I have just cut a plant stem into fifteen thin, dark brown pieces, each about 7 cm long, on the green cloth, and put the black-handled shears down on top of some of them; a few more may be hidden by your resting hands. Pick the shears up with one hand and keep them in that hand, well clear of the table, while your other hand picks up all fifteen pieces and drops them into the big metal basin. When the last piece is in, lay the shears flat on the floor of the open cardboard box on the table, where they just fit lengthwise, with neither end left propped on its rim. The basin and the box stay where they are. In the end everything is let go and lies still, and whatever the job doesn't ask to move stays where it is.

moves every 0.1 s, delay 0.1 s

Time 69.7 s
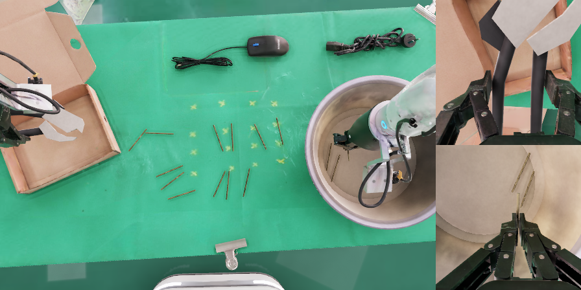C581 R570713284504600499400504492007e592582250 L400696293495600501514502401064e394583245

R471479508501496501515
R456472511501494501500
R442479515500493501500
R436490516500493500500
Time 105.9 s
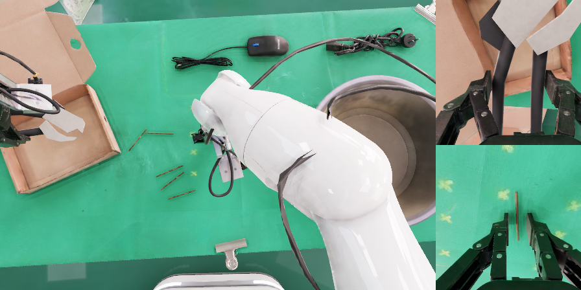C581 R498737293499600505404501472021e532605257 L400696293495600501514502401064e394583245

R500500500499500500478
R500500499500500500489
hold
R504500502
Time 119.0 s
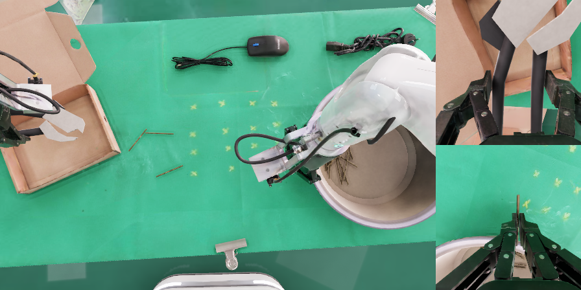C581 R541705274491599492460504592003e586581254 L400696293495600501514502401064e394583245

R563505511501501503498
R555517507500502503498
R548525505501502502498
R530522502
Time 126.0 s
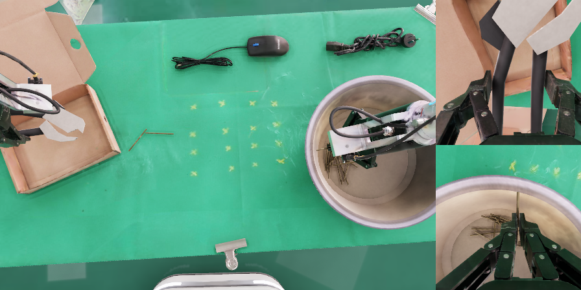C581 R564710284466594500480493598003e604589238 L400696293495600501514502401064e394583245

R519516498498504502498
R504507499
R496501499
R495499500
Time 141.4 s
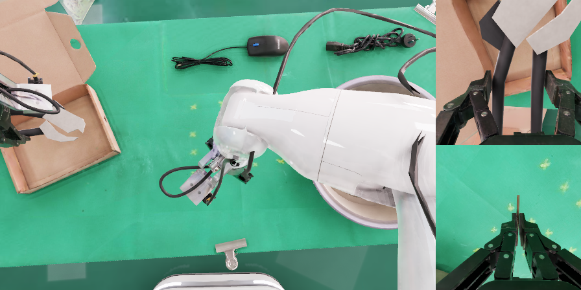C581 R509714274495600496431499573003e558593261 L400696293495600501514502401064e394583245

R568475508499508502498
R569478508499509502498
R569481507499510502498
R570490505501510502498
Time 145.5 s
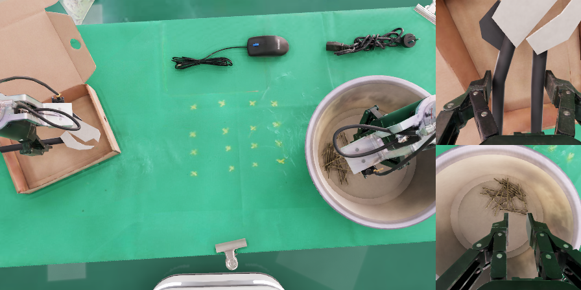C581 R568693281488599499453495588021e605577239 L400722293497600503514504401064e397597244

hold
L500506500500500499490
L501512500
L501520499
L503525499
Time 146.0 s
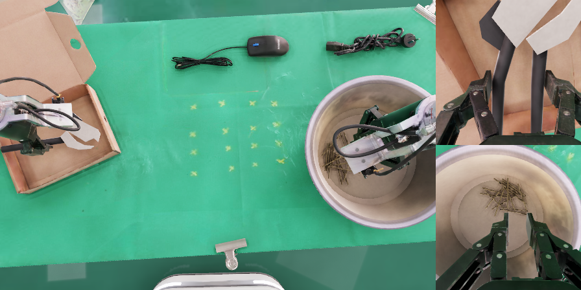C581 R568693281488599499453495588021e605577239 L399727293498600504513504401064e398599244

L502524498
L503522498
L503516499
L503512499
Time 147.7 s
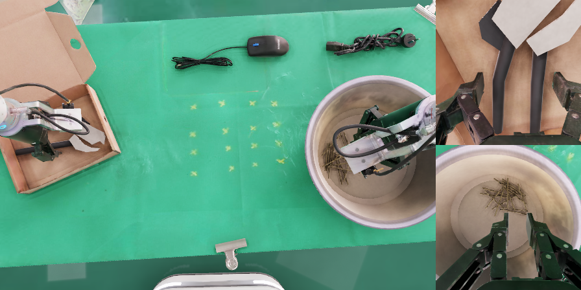C581 R568693281488599499453495588021e605577239 L400736293499600503513503401082e404605246

L499492499
L500484499
L494464501
L490449500
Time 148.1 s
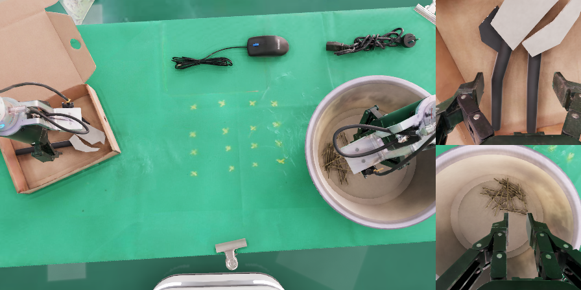C581 R568693281488599499453495588021e605577239 L401730292499600502514502401082e400600245

L487442503
L485442503
L487457503
L492472503
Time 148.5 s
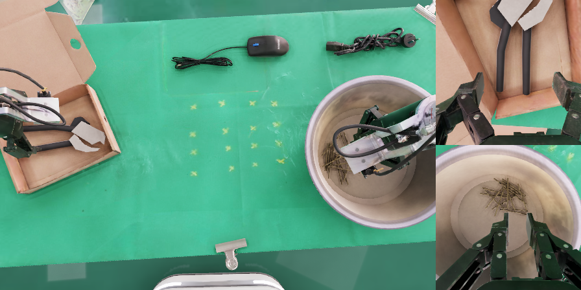C581 R568693281488599499453495588021e605577239 L397708292499600503513503401082e393589243

L497487500
L499496501
hold
hold
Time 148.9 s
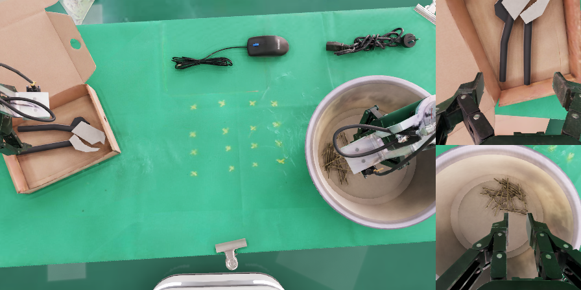C581 R568693281488599499453495588021e605577239 L397705293499600503513503401082e392586242

hold
hold
hold
hold
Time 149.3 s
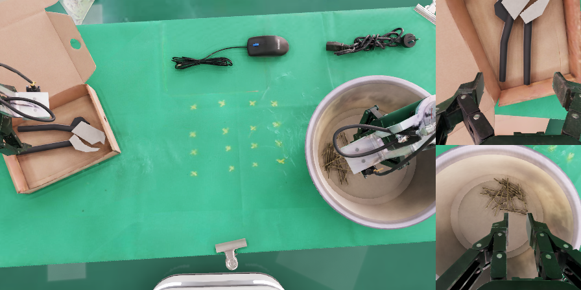C581 R568693281488599499453495588021e605577239 L396705292499600503514503401082e392586242

hold
hold
hold
hold
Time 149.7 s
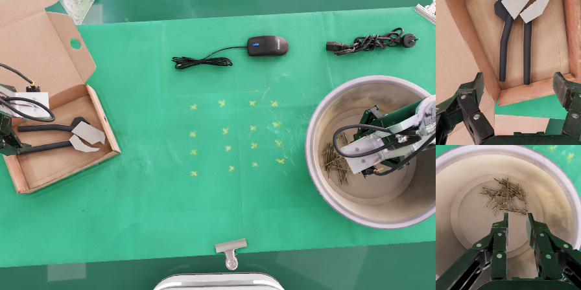C581 R568693281488599499453495588021e605577239 L396705292499600503513503401082e392586242

hold
hold
hold
hold
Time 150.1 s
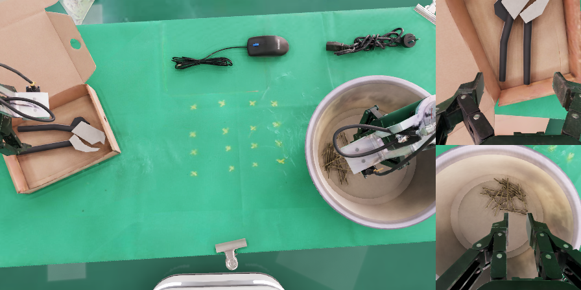C581 R568693281488599499453495588021e605577239 L396705292499600503513503401082e392586242

done
